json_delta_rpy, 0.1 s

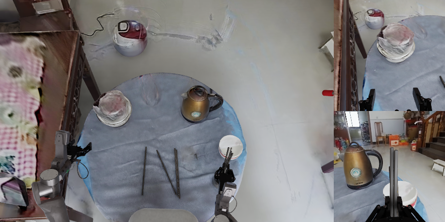R 353 -304 178, 96 -26 -9, -27 -96 -4, 13. L 468 337 264, 78 -22 -59, -25 -97 3, 70. Camera 38 -11 1358, 46 -3 -89, -6 -100 0

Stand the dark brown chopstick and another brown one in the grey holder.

{"right": {"position": {"x": -0.2, "y": 0.1, "z": -2.8}, "grip": 0.00}}
